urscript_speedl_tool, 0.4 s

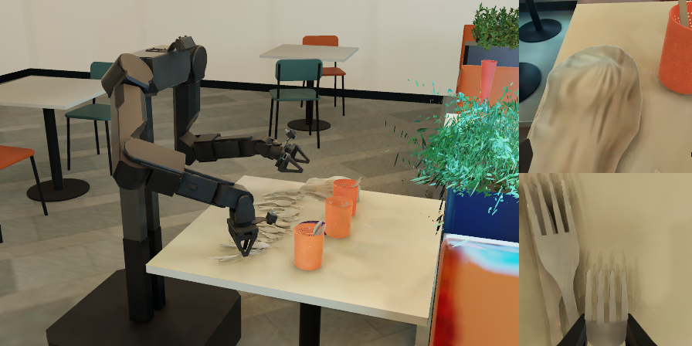R -45 801 1527, 5 100 1, 35 -1 -94, 23. L 162 716 2045, 88 38 -28, -31 2 -95, 99. Camera 833, 0 34 94, 100 0 0

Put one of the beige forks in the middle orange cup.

speedl(in_tool([0.045, -0.023, -0.017, -0.01, 0.06, 0.01]), a=5) # right
rq_move(212) # right
speedl(in_tool([0.000, 0.000, 0.000, 0.00, 0.00, 0.00]), a=5) # left
rq_move(3) # left
